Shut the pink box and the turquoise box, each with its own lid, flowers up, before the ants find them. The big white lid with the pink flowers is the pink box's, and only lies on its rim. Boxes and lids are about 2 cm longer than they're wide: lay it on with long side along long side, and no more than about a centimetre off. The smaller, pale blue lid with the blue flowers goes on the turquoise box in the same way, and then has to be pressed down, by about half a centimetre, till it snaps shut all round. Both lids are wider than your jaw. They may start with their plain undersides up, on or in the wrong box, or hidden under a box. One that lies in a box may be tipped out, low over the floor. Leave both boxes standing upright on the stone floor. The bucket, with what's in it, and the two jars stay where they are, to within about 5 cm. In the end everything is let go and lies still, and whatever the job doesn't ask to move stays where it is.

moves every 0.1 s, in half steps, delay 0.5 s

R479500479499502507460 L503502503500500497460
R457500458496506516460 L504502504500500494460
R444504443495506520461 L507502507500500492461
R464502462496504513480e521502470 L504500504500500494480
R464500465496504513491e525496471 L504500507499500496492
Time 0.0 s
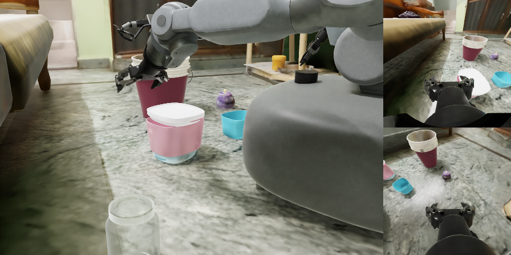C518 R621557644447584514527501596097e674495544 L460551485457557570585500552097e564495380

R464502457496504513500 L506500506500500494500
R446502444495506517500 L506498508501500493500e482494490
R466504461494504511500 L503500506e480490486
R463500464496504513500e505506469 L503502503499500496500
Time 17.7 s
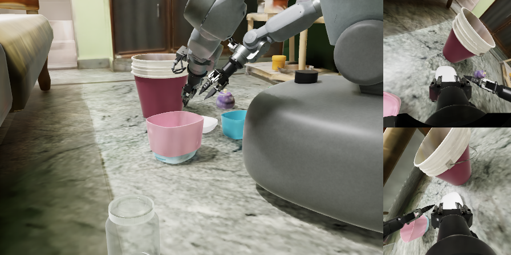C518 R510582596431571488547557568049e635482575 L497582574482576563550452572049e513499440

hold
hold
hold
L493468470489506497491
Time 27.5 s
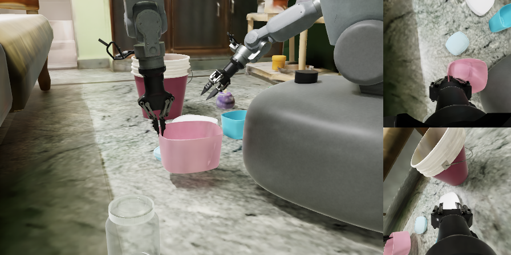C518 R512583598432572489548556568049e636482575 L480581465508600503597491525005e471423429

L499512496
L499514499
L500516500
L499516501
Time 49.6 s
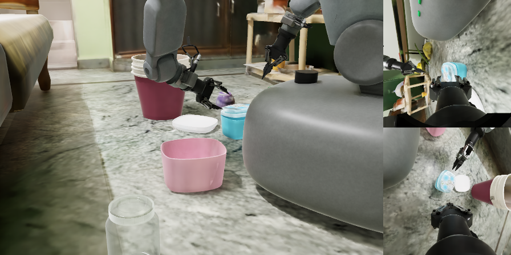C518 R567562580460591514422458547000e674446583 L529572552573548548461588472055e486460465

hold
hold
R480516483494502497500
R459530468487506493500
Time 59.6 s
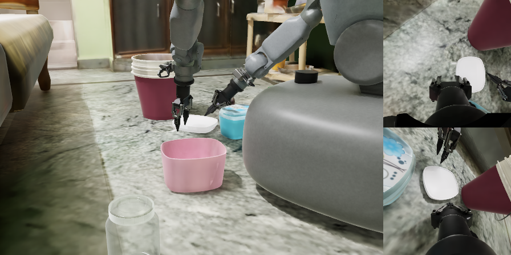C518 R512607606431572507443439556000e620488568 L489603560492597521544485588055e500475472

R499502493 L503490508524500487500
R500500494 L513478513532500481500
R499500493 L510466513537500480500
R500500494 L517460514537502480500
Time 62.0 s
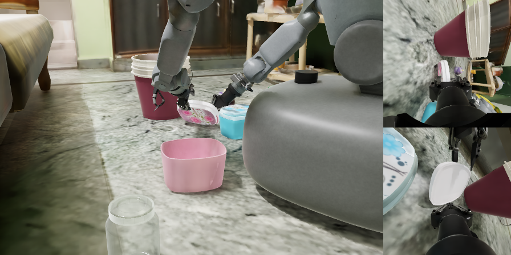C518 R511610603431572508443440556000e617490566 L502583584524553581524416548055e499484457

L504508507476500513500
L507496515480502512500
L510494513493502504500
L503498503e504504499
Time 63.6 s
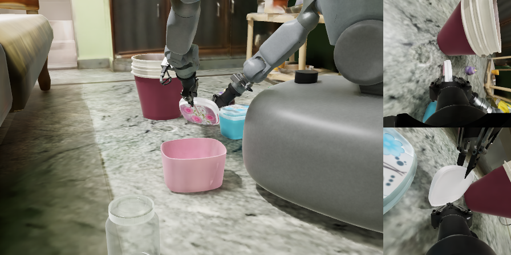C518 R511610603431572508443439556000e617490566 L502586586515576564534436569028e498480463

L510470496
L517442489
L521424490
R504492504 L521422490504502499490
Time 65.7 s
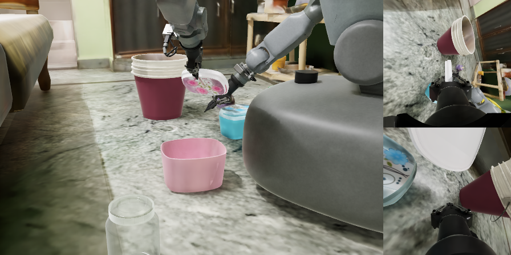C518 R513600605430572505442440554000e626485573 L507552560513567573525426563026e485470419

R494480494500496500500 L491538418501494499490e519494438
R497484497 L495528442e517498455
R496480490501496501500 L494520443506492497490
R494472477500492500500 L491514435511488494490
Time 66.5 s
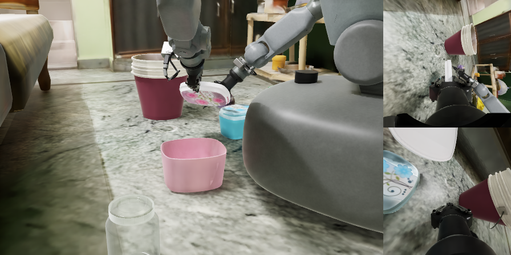C518 R511595598430572500438440552000e630482575 L505559537509559580517420557026e490467399

R491478477500494503500 L496504496508558586490
R493482476500494500500 L491506492507556588490e497494500
R494484475501494499500 L491508492507554588490e499496499
R490482473500494500500 L490506493507554588490
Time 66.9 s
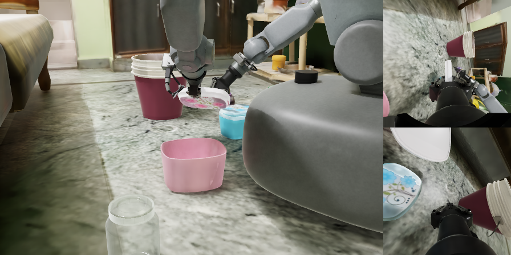C518 R510590592431572495435441548000e632481576 L505562527506556583525419553026e491465393

R490484473 L493504493507556588490
R491486475500496500500 L491502494508556589490
R491486472500494500500 L494504494507556588490
R490488473 L496504496508558586490e497496500
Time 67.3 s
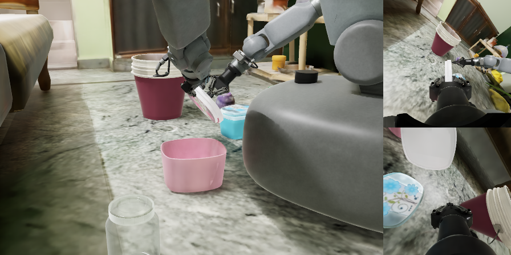C518 R508587585431571491433441546000e633481576 L505562527507554584586454523026e489463395

R490488473501496501500 L494502494508558586490e500498497
R490490468500494500500 L489504494508554589490
R490490468500494500500 L491502494508556589490
R487488468500494500500e499510493 L497500497508558586490
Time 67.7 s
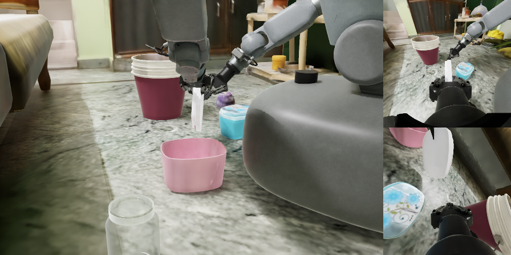C518 R506584578431571487432442544000e633480577 L504563526507554584597517481026e488461396

R486488469e500510492 L494500497508556586490
R484488468499496501500 L496502496509556588490
R484486462499494501500 L501500467509530548490e507490479
R485486458500494500500 L502500438507504507490e517488455
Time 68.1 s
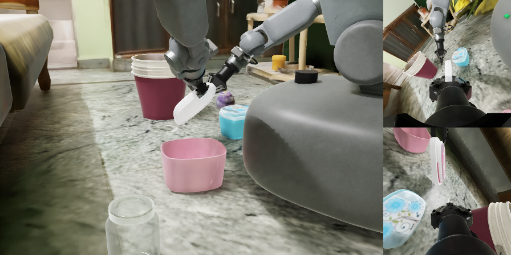C518 R504583571432571484430442542000e633481576 L504563526509554584551570449026e486460397

R483486455500492500500 L496506415504494496490
R487490473 L498500451
R484488468500494503500 L501500453504496499490
R483486449500492500500 L502496443507494499490
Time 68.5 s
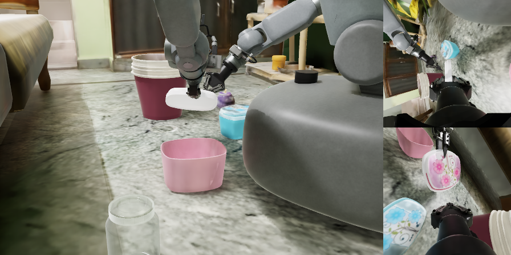C518 R502581563432571481428442539000e632482575 L503562525509553584489585448026e485457397

R477482430499490501500 L499506418506494497490
R481484454499494501500e491514489 L501504445
R484486456500494500500e491514486 L498506445501496499490
R480484449499494501500 L498500436506494497490
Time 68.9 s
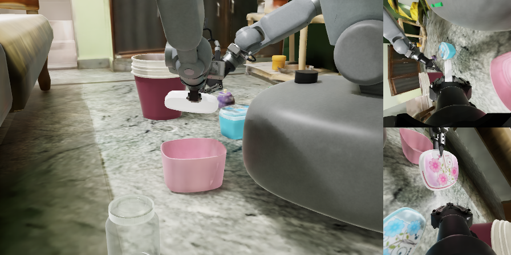C518 R500579556433571478427442536000e630483575 L503561514507549587493587451026e488455390

R472478431497490503500 L501504419506492497490
R484488453499494501500 L499506443
R485488455500494500500 L498504445501496499490
R481486448500492500500 L497498435506494497490
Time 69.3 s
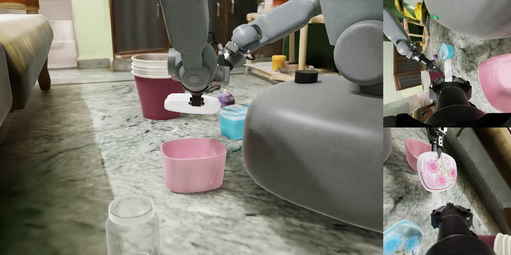C518 R497577544435571473424443533000e627484573 L503561503505546589496589454026e489451385

R475480431499488501500 L498506417506494497490
R481486456499492501500 L498508442
R483488458500494500500e483514483 L497506443501496499490
R481486448500494500500e480516480 L497498435506494497490
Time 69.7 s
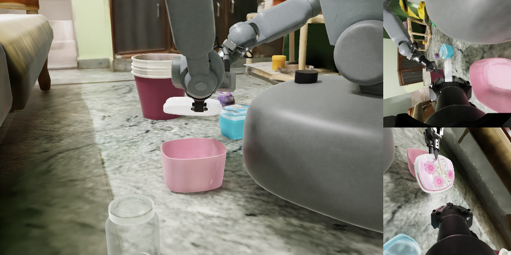C518 R494574533436570469423443530000e624486571 L504561492502542591500591458026e491449382

R474478430497492503500 L501506417503494497490
R481484454499494501500 L498506442e513496484
R484490456500494500500 L497504443503496497490e513498484
R480486449500492500500 L495498436507494499490
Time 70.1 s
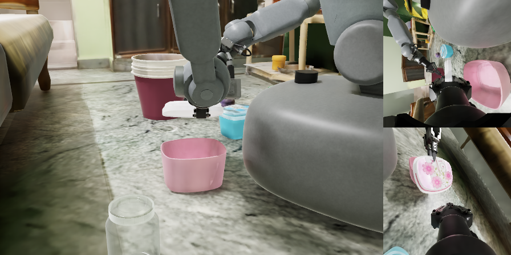C518 R491572522438570464421443525000e620487569 L504560481500538592503592462026e492447379

R475482437499490501500 L498504422504494499490
R481488459501494501500 L499504443
R486494469501494501500 L498504470
R487494470 L497500489
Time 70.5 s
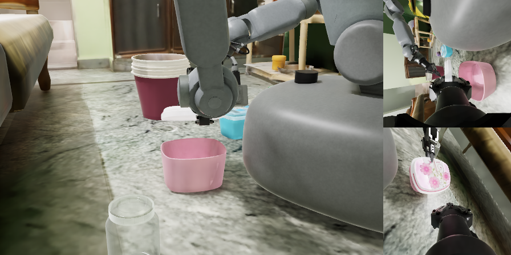C518 R488569510440569459421443522000e615489565 L504560469497535594507594465026e494446377

R486492472500496500500 L497500492
R488494477 L499500493
R490494485500498500500 L499500493
R491498489 L499500493
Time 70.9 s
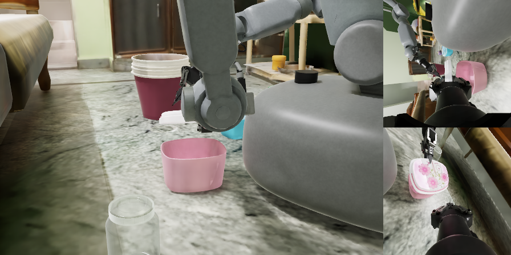C518 R485566499442568455420443518000e610490563 L504561460495533594509594467026e495446375

R493498493500498500500 L499500493
R494498494 L500500494
R493498496
R493498493501498499500
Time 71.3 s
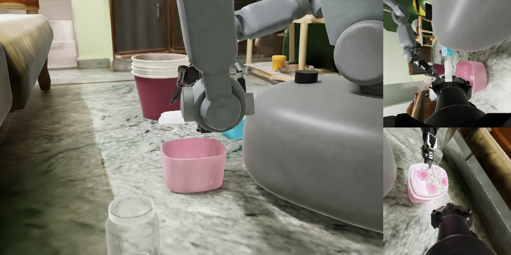C518 R483564493443568453419443516000e607490561 L504561459495533594509594467026e495446375

R493500496
R493500501
R496502507
R497502509
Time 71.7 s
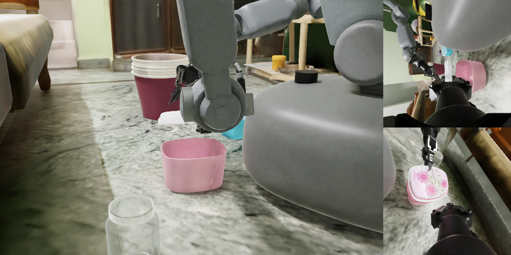C518 R482564490444567452419443515000e606491560 L504561459495533594508594467026e495446375

R497500509
R497500509
R499502507
R499502504
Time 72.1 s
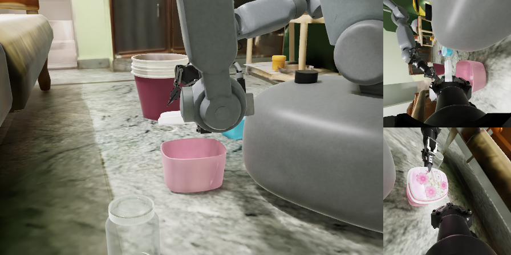C518 R482564489445568452419443514000e605490560 L504561459495533594508594467026e495446375

hold
hold
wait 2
R517524500509500503500 L501516501501502499490
R535548498517500505500 L501530501501504499490
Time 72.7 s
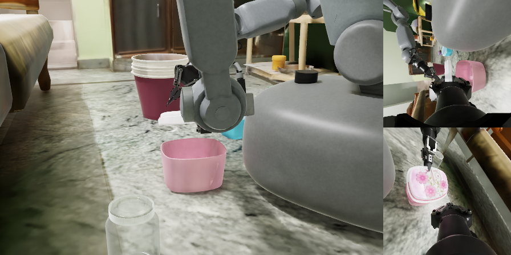C518 R481564489445568452419443514000e605491560 L504561458495533594508594467026e495447376

R545554491517500503500 L500532503499504499490
R547552490516500501500 L497526500499504499490
R541546493516498504500 L499524501
R542548491514498503500 L499520504
R528530494510500501500 L500512503
R518522487 L499512501
R513522487504498501500 L500512503
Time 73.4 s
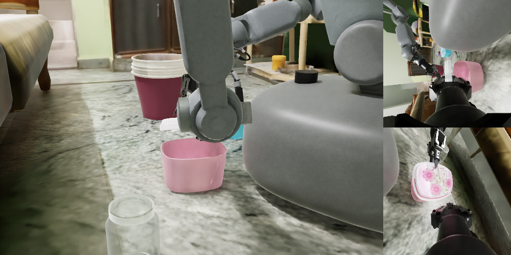C518 R487573490442571461421439508000e608492559 L504566458498534594509594467026e496451377

R515526487 L500512503500502500490
R510520487503500500500 L501508501
R506512491 L500504503
R503508489 L500504506
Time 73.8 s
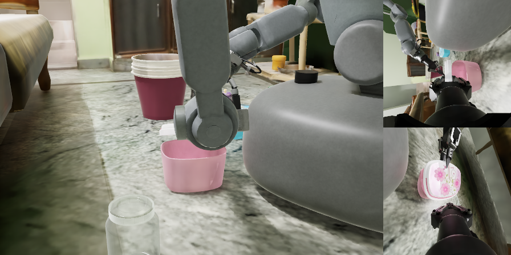C518 R493579489441573466422438503000e611494558 L504569458499533594508594467026e496453378

R503510489 L499506504
R503512486 L500508503
R503512486 L500508503
R503510486 L500508503
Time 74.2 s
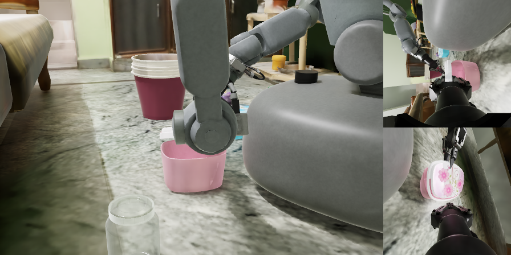C518 R495584488441574468422438501000e612495557 L504571458499534594508594466026e496455378

R503508489e507510487 L500506503
R501504493e507508490 L500504503
R499498496
R497496497
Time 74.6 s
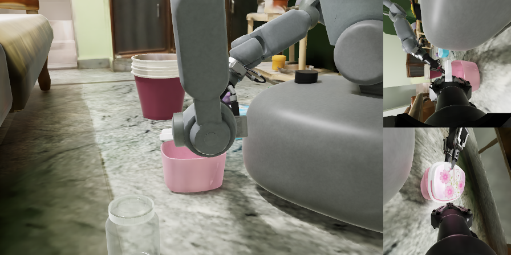C518 R495585486441574468422438501000e612496555 L504572458500534594508594467026e496456379

hold
hold
hold
hold
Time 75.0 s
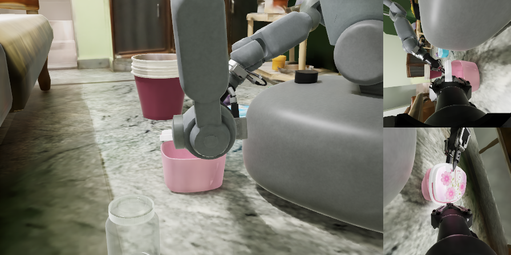C518 R495587485441574468422438501000e612497554 L504573458500533594508594467026e496456379

hold
L500512500486500497531
L500522500472500495531
L501518493472500495526
L506502494482500493508
L510500482490500496500
L505494474
L508496469
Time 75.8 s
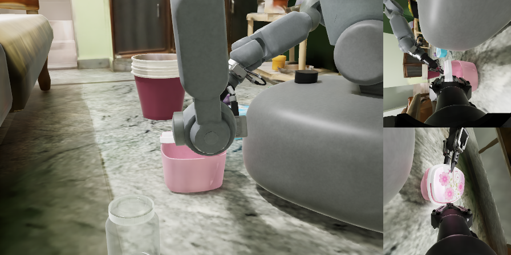C518 R495586485441574468422438501000e612497554 L504577457500544590510589456048e496454378

L504498465
R503500497 L501470465
R501498493 L501442465
R501498493 L503450480
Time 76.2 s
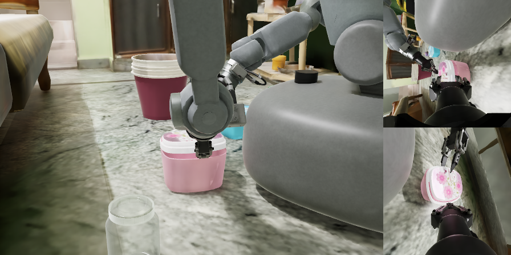C518 R495586485441574468422438501000e612497554 L505577454501551586512585449055e495448377

R500498497 L508448491
L506434491
L500428486
R497490517 L504456499
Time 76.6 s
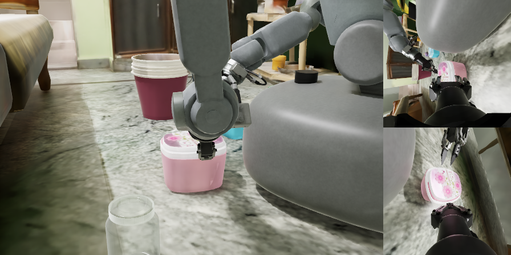C518 R495586484441574468422438501000e612497554 L505572447501552585511585448055e495443375

R493480533 L504482507
R489468543 L503494506
R490466535 L501494504
R493468524 L501496504
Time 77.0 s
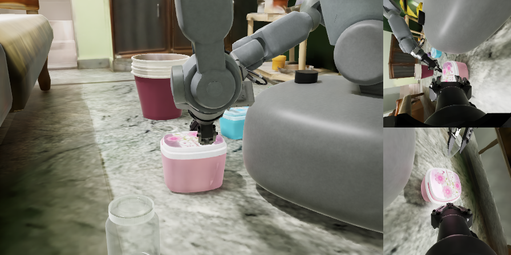C518 R495586484441574468422438501000e612497554 L505562443501553585512584448055e495434372

R495472520
R495478520
R495482517
R496486516
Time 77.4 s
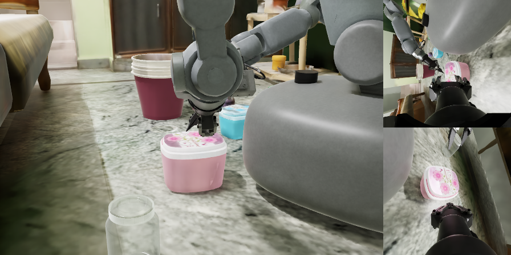C518 R495581488441574468422438501000e613495557 L505560444501552586512585448055e495430372

R496486516
R496486516
R495484517
R494488514
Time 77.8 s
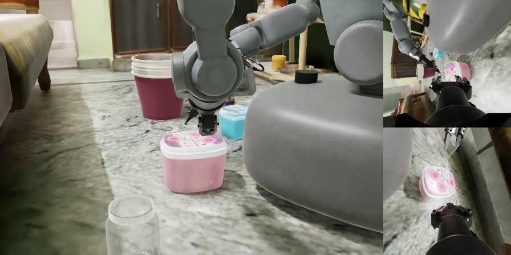C518 R494577491441574467422438501000e613494560 L506560444501552586512585449055e495430372

R496494510
R499498507
R499498507
R497500506
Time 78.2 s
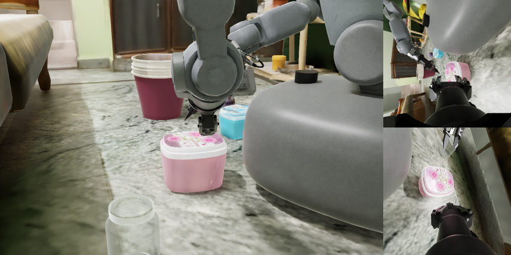C518 R494575492441574467422438501000e613493561 L506560444501551586512585449055e495430372

R499500504
hold
hold
hold
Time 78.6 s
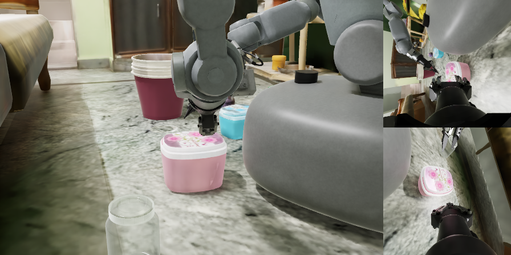C518 R494574493441574468422438501000e613492561 L506560444501551586512585449055e495430372

hold
R510466507500500500540 L500476489500500500534
R523430514500500500540 L500452477500500500534
R527406515500500503540 L500442469500500500525
R530408512500498503540 L504444470501500499507
R531410511500498500540 L504444470
R528408514500500500540e534480525 L504446470
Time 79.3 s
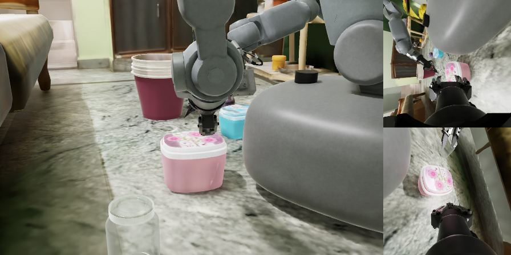C518 R495573494441574468421438501007e615491563 L506558444501551586512585449064e496427371

R516442507500500503524e524494510 L504468482
R504478501500500503511 L504490493
R504502499 L504500499
R503502497
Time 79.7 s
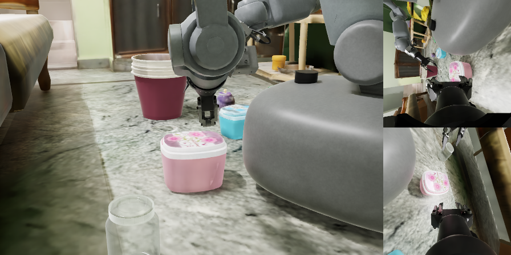C518 R500555497441575468421438501066e620487570 L505546438501550586511586450089e497418370

R503502497
R503502497
R503502497
hold
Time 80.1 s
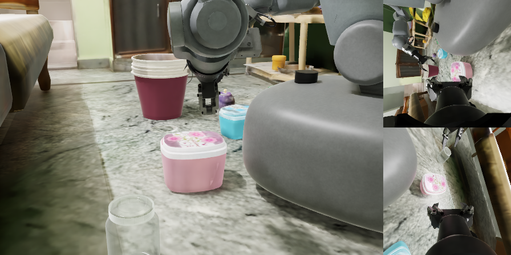C518 R502548499440574468422438501090e623485572 L505542436501550586512586450089e498412370

hold
hold
hold
hold
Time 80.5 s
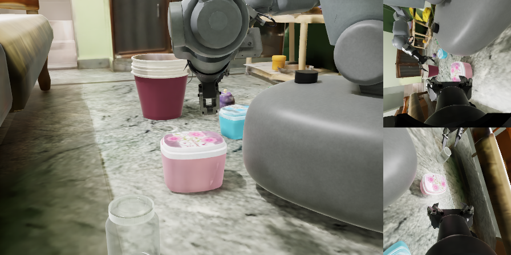C518 R502548498440574468422437501090e623485572 L505542435501551586512586450089e498412370

hold
hold
hold
hold
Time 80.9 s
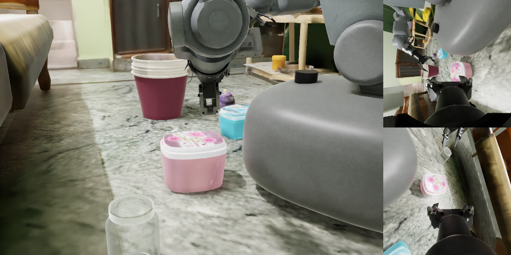C518 R502548498441574468422438501090e623485572 L506542435501551586512586450089e498412370

hold
hold
hold
hold
